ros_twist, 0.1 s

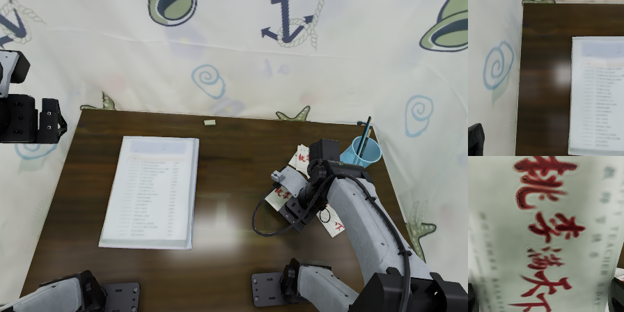R 184 -266 58, 7 -4 -100, 65 -76 7, 89. L 269 276 309, 46 1 -89, 0 -100 -2, 98. Camera -3 -5 706, 47 -14 -87, -7 -99 12

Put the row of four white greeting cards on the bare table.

right_twist: {linear: {x: 0.014, y: 0.130, z: -0.004}, angular: {x: 0.00, y: 0.00, z: 0.69}}
right_gripper: {position: 0.082}
left_twist: {linear: {x: 0.000, y: 0.000, z: 0.000}, angular: {x: 0.00, y: 0.00, z: 0.00}}
left_gripper: {position: 0.098}
